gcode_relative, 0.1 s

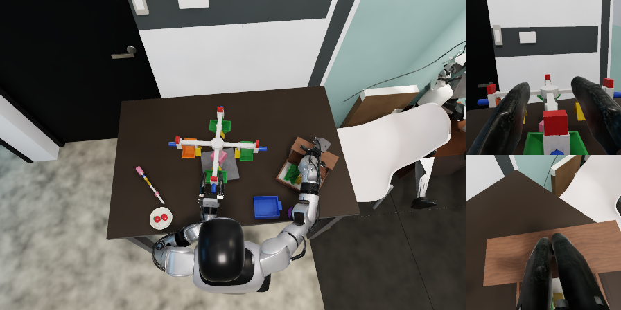R 428 -378 180, 67 -47 -57, -57 -82 1, 0. L 292 44 267, 94 -10 33, -10 -99 -1, 44. Camera -102 -7 1198, 45 -2 -89, -4 -100 1

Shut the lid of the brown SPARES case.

T1 G91 G1 X-8.7 Y6.2 Z-1.3 A1.0 B1.1 C-0.4 S0.0
T2 G91 G1 X9.2 Y14.3 Z4.5 A2.3 B3.2 C0.7 S44.2
